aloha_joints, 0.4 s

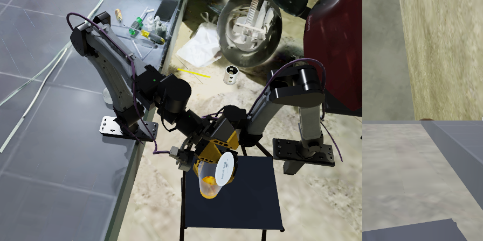R joints 96 114 33 84 -72 1, -196 19 290, -98 20 1, 20 98 3, 65. L joints -129 58 46 0 -8 89, -207 9 465, -49 -85 -20, 11 17 -98, 93. Camera -557 106 1116, 55 2 -84, 12 -99 5
[-2.247, 1.006, 0.801, 0.002, -0.148, 1.553, 1.00, 1.683, 1.984, 0.574, 1.462, -1.261, 0.017, 0.70]

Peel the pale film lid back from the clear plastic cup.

[-2.206, 1.165, 0.987, -0.091, -0.106, 1.550, 1.00, 1.673, 1.987, 0.569, 1.407, -1.272, -0.005, 0.27]
